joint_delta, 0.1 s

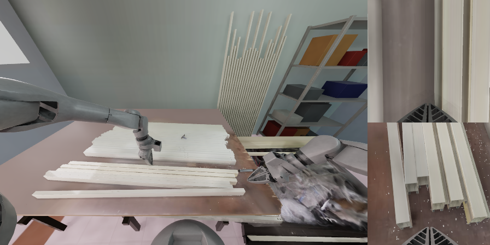R joints -99 -79 33 -103 25 -6 69, 355 -337 83, 9 52 -85, 98 -17 0, 0. L joints -54 49 132 -105 -32 39 -46, 490 250 40, 2 0 -100, -100 7 -2, 0. Base. Camera 52 26 652, 84 0 -54, 0 -100 0

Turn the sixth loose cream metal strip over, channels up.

R500493490492503505495500 L496511505480499509506500 B500500500
